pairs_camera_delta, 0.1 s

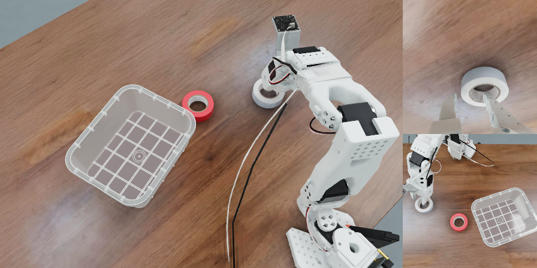R 139 -84 621, -5 11 99, -99 13 -6, 30. Camera 542, 0 -46 -89

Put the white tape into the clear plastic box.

position x=+3 y=+5 z=+10 rotation rx=-0.8 ry=+0.3 rz=+0.3 grip=-30
